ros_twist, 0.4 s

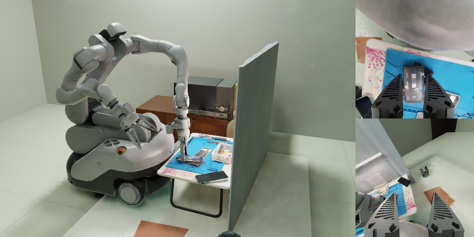R 336 -282 217, 76 -3 -65, -33 -88 -34, 119. L 447 -36 24, 7 1 -100, -17 99 0, 82. Camera 968 -1615 867, -31 88 -34, 94 34 0

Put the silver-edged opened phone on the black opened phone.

right_twist: {linear: {x: 0.000, y: 0.000, z: 0.000}, angular: {x: 0.00, y: 0.00, z: 0.00}}
right_gripper: {position: 0.119}
left_twist: {linear: {x: -0.001, y: 0.000, z: 0.061}, angular: {x: 0.00, y: 0.00, z: 0.00}}
left_gripper: {position: 0.079}
